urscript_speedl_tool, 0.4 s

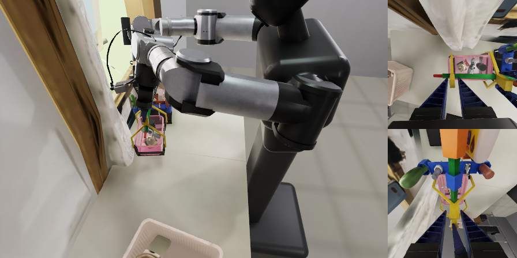R -188 583 738, 2 92 -38, 100 0 5, 37. L -185 578 626, -25 96 -14, -5 13 99, 27. Camera 828, 1 71 70, 100 -1 0

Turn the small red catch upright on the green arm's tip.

speedl(in_tool([0.004, 0.003, -0.070, 0.00, 0.01, -0.01]), a=5) # right
rq_move(162) # right
speedl(in_tool([-0.003, -0.002, -0.067, 0.00, 0.01, 0.01]), a=5) # left
rq_move(187) # left
